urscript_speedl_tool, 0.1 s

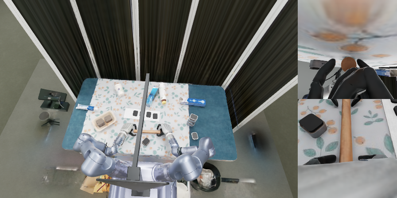R 88 1315 480, -76 64 0, 4 5 100, 43, tips -13 90 125, -25 126 141, -30 80 93, -38 85 71, -52 85 59. L -92 1319 482, 82 57 -8, 5 6 100, 39, tips 23 89 122, 42 123 136, 34 78 80, 43 82 63, 56 84 49. Camera 1329, 1 86 52, 100 -1 0

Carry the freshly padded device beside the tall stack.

speedl(in_tool([0.000, 0.000, 0.000, 0.00, 0.00, 0.00]), a=5) # right
rq_move(128) # right
set_thumb([0.000, 0.000, 0.000]) # right
set_index([0.000, 0.000, 0.000]) # right
set_middle([0.000, 0.000, 0.000]) # right
set_ring([0.000, 0.000, 0.000]) # right
set_little([0.000, 0.000, 0.000]) # right
speedl(in_tool([-0.010, 0.005, -0.008, -0.01, 0.02, 0.02]), a=5) # left
rq_move(128) # left
set_thumb([0.000, 0.000, 0.000]) # left
set_index([0.000, 0.000, 0.000]) # left
set_middle([0.000, 0.000, 0.000]) # left
set_ring([0.000, 0.000, 0.000]) # left
set_little([0.000, 0.000, 0.000]) # left
